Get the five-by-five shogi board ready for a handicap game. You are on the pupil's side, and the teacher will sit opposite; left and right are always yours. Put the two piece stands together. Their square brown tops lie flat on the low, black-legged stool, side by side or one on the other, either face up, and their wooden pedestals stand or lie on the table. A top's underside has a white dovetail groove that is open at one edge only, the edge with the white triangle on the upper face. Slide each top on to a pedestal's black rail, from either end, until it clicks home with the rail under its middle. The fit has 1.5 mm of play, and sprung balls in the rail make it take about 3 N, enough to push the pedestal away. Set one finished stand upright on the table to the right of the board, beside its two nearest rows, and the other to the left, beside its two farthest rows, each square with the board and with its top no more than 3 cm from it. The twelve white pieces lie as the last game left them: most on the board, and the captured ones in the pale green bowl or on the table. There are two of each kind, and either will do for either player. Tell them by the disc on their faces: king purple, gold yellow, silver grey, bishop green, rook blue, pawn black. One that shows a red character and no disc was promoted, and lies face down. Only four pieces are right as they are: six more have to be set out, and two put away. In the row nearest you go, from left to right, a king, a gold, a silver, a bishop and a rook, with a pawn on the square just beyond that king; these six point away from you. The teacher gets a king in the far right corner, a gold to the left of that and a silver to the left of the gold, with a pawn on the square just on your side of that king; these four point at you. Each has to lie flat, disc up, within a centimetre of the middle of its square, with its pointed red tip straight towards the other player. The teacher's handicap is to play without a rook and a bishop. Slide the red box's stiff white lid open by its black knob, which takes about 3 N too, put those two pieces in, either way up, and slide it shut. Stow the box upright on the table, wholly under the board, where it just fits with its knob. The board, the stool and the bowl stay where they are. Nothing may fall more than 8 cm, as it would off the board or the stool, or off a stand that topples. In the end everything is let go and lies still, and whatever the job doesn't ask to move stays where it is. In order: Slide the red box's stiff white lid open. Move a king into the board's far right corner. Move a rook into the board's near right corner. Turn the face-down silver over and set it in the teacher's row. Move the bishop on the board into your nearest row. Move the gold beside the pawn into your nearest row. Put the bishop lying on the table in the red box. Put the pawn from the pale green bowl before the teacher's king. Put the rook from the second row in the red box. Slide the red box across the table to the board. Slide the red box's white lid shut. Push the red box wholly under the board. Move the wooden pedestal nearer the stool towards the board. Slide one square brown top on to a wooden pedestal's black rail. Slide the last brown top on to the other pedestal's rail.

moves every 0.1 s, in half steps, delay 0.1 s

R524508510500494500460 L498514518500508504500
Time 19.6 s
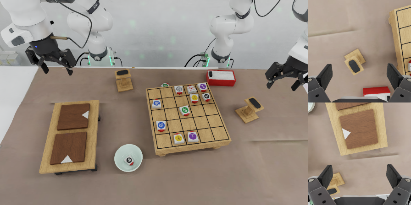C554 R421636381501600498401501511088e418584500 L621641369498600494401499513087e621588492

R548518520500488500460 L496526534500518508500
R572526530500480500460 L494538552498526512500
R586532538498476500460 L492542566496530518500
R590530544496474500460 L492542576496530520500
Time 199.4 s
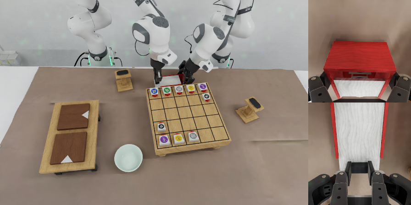C554 R512705438499600498514498401030e431585507 L542714443457590494515501401081e619585522

R544502508506502498490 L494500496
R544502508506502498490 L494500496
R540502506 L494500496
R530502506 L494500496
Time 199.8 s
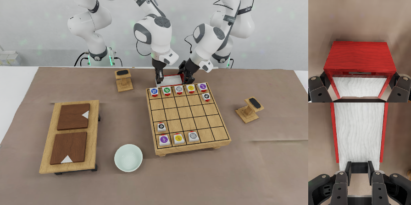C554 R515705439499600498514498401030e432585506 L542714443457590494515501401081e619585522

R516502504 L494500496
R504502502 L494500496
R496502502 L496500498
R494502502 L496500498
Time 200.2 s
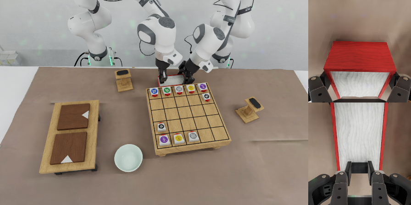C554 R519705439499600500514500401030e434586504 L542714443457590495516502401081e619585521

R494502502 L494498498
R494502502 L494498498
R494502502 L494498498
R494502502 L494498498
R494502502 L494498498
R494502502 L494498498
R494502502 L494498498
R500502502 L494498498
R506502504 L494498498
R508502504 L494498498
R508502504 L494498498
R508502504 L494498498
R508502504 L494498498
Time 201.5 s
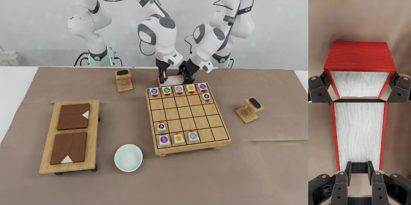C554 R519705439499600500514500401030e434586503 L542714443457590495516502401081e619585521

R508502504 L494498498
R508502504 L494498498
R508502504 L494498498
R508502504 L494498498
R508502504 L494498498
R508502504 L494498498
R508502504 L494498498
R508502504 L494498498
R508502504 L494498498
R508502504 L494498498
R508502504500500496517 L494498498498502500514
R508502504500500496517 L494498498498502500506
R508502504500500496517 L494498498498502500506
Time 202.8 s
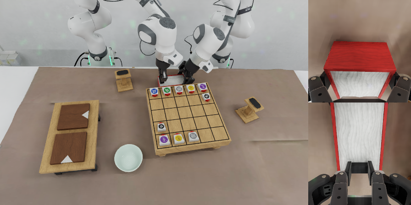C554 R519705439498600500514501401033e435586503 L542714442457590495516502401082e619585521

R508500502500500496510 L496498498498502498505
R502492494 L506508506
R496486494 L512512510
R494486494 L512510510
